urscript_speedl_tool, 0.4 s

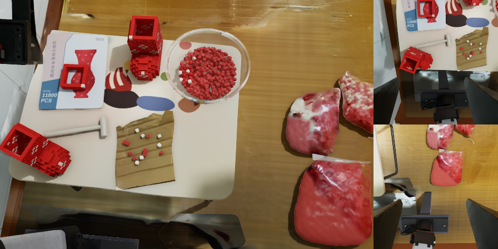R 287 413 200, 4 88 47, 100 -1 -7, 87. L -265 416 242, 3 89 46, 100 1 -8, 87. Camera 737, -4 95 31, 100 4 0

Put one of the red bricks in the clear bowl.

speedl(in_tool([0.000, 0.000, 0.000, 0.00, 0.00, 0.00]), a=5) # right
rq_move(0) # right
speedl(in_tool([-0.049, 0.056, 0.061, -0.04, -0.09, 0.02]), a=5) # left
rq_move(172) # left
